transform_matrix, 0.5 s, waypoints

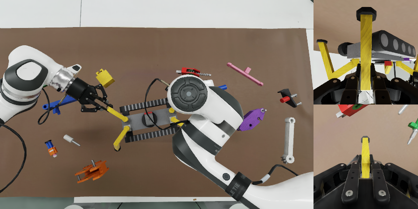R 567 -102 110, 16 -11 -98, -57 -82 0, 17. L 526 199 85, -49 -73 -47, 83 -56 0, 17. Camera 462 0 748, 11 0 -99, 0 -100 0
right matrix: 0.804 -0.573 0.158 0.567 -0.561 -0.820 -0.115 -0.102 0.195 0.004 -0.981 0.110; gripper: 0.017
left matrix: 0.257 0.832 -0.492 0.526 0.391 -0.555 -0.734 0.199 -0.884 -0.004 -0.468 0.085; gripper: 0.017

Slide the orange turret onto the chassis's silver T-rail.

right matrix: 0.796 -0.580 0.171 0.566 -0.567 -0.814 -0.122 -0.102 0.210 0.000 -0.978 0.110; gripper: 0.040
left matrix: 0.257 0.832 -0.492 0.525 0.391 -0.555 -0.734 0.198 -0.884 -0.004 -0.468 0.085; gripper: 0.040
